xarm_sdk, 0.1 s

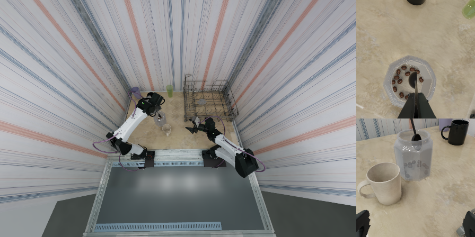R 220 -87 178, 42 86 -28, 90 -44 -1, 80. L 310 188 281, 59 16 -79, 48 -85 19, 3. Camera -167 -2 954, 49 0 -87, -1 -100 -1
right.set_servo_cartesian([220.1, -87.2, 178.1, -177.6, -74.0, 61.5])
right.set_gripper_position(745)
left.set_servo_cartesian([310.2, 188.3, 281.4, 166.3, -35.5, 37.6])
left.set_gripper_position(24)

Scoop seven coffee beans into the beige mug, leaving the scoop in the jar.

right.set_servo_cartesian([220.0, -87.2, 178.0, -177.5, -74.0, 61.3])
right.set_gripper_position(751)
left.set_servo_cartesian([313.9, 187.1, 238.5, 160.9, -33.2, 45.1])
left.set_gripper_position(0)
